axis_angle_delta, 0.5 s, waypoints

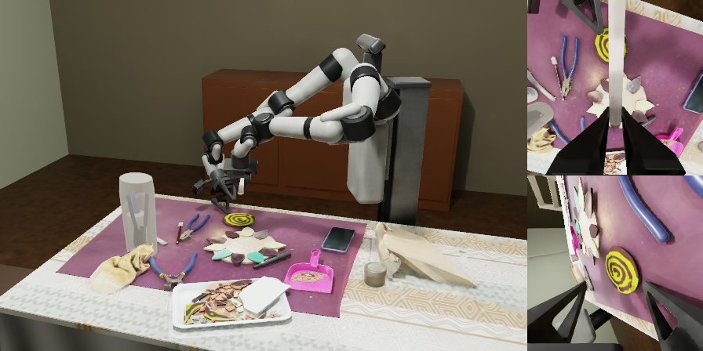R 463 -23 49, -31 74 -59, 23 -55 -80, 89. L 434 158 177, -1 -25 -97, -99 14 -2, 18. Camera 537 1797 820, -10 -93 -34, -99 11 0

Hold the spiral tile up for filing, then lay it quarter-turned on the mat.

right position: -0.4 -1.8 1.6; rotation: 0.98 0.13 -0.15 0.7; gripper: 9.0
left position: 0.3 -1.0 -1.4; rotation: 0.06 0.04 -1.00 3.8; gripper: 0.6
